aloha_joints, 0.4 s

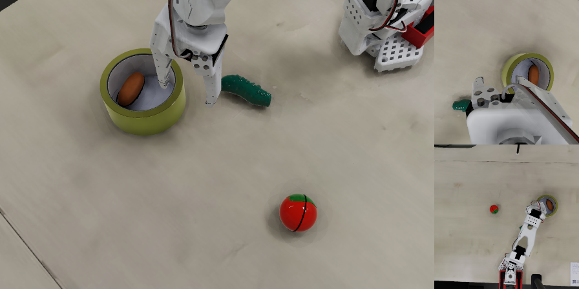R joints 20 12 -8 67 139, 250 -85 79, 30 -11 -95, 41 -88 23, 46. Camera 414 169 530, -29 -34 -89, -74 67 -2
[0.342, 0.218, -0.148, 1.168, 2.425, 0.40]

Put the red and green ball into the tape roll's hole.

[0.158, 0.129, -0.046, 1.210, 2.198, 0.54]
